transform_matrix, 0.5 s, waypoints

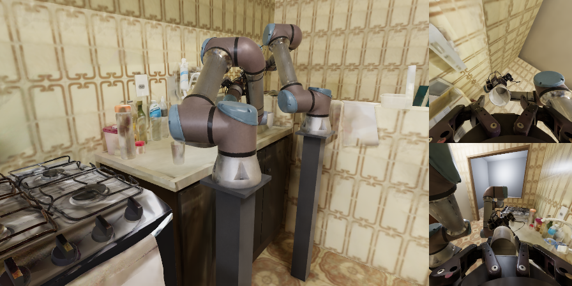R 444 -408 535, -29 86 -42, 95 32 0, 57. L 417 -308 498, 29 -86 42, -76 5 65, 87. Camera -404 1016 546, 59 -76 -28, -79 -61 0
right matrix: -0.133 0.948 -0.288 0.444 0.400 0.317 0.860 -0.408 0.907 -0.001 -0.422 0.535; gripper: 0.057
left matrix: 0.579 -0.762 0.291 0.417 0.504 0.054 -0.862 -0.308 0.641 0.646 0.415 0.498; gripper: 0.087

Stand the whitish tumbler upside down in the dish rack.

right matrix: -0.155 0.960 -0.233 0.440 0.863 0.246 0.441 -0.464 0.481 -0.132 -0.867 0.365; gripper: 0.017
left matrix: 0.579 -0.762 0.291 0.417 0.504 0.054 -0.862 -0.308 0.641 0.645 0.415 0.498
